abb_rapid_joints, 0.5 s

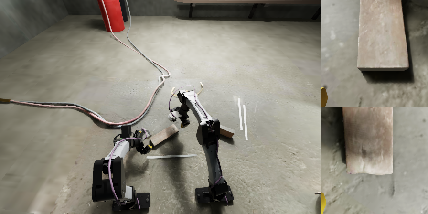R joints 12 140 135 -87 -18 -108, 442 -85 102, -10 30 -95, 87 48 6, 94. L joints 2 89 44 -21 37 54, 318 140 72, 35 -60 -72, -87 -50 -1, 94. Camera -61 61 898, 63 -3 -78, -7 -100 -2
T_ROB_R: MoveAbsJ [11.8,139.7,134.6,-86.8,-18.1,-108.1], vmax, fine, tool0;
T_ROB_R: g_MoveTo 94.0;
T_ROB_L: MoveAbsJ [2.1,88.6,43.7,-20.6,37.2,53.6], vmax, fine, tool0;
T_ROB_L: g_MoveTo 94.4;

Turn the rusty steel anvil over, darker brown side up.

T_ROB_R: MoveAbsJ [11.5,141.4,134.6,-87.9,-19.2,-107.9], vmax, fine, tool0;
T_ROB_R: g_MoveTo 94.3;
T_ROB_L: MoveAbsJ [1.7,88.8,43.7,-21.1,38.9,54.0], vmax, fine, tool0;
